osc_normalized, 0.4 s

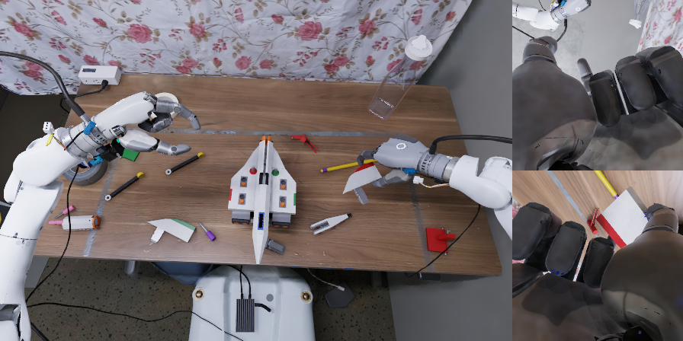R 508 -310 197, 3 11 -99, -89 -44 -8, 48, tips -43 -140 234, -41 -200 237, -13 -144 135, 8 -147 132, 28 -154 129. L 456 133 445, -14 -85 -51, 85 -37 38, 33, tips -61 145 225, -61 188 226, -25 147 126, -5 154 128, 13 161 121. Camera 149 4 947, 43 0 -90, 2 -100 1

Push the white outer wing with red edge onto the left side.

[-0.119, 0.601, 0.386, 0.312, -0.066, 0.316, 0.98, 0.000, 0.000, 0.000, 0.000, 0.000, 0.000, 0.000, 0.000, 0.000, 0.000, 0.000, 0.000, 0.000, 0.000, 0.000, -0.319, -0.334, 0.204, 0.357, -0.553, -0.376, 0.32, 0.000, 0.000, 0.000, 0.000, 0.000, 0.000, 0.000, 0.000, 0.000, 0.000, 0.000, 0.000, 0.000, 0.000, 0.000]
